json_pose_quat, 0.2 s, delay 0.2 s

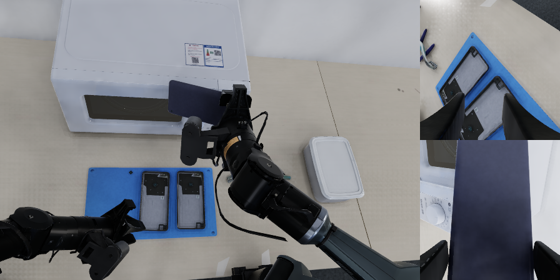R 307 -182 324, 81 -4 -58, 58 2 81, 74. L 122 -12 130, 8 -74 -67, -52 54 -66, 33. Camera -5 -10 867, 41 -22 -88, -8 -98 21
{"right": {"position": [0.307, -0.182, 0.324], "rotation": [0.338, 0.630, 0.627, 0.309], "gripper": 0.074}, "left": {"position": [0.122, -0.012, 0.130], "rotation": [0.076, 0.263, -0.874, 0.401], "gripper": 0.033}}

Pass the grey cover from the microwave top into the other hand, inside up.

{"right": {"position": [0.290, -0.178, 0.308], "rotation": [0.416, 0.495, 0.712, 0.275], "gripper": 0.032}, "left": {"position": [0.127, -0.014, 0.133], "rotation": [0.086, 0.273, -0.868, 0.405], "gripper": 0.032}}
